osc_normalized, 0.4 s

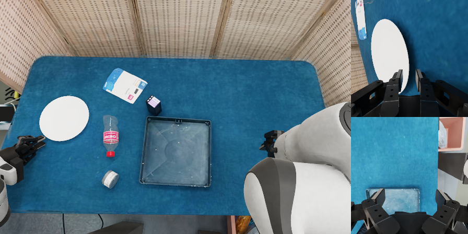R 331 -242 301, 1 0 -100, -100 -2 -1, 85. L 386 548 43, 69 -27 -67, -63 24 -74, 24. Camera 216 -14 875, 37 4 -93, 10 -99 0

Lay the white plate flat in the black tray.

[0.000, 0.000, 0.000, 0.000, 0.000, 0.000, -1.00, 0.034, -0.014, -0.044, 0.000, 0.000, 0.000, 0.45]
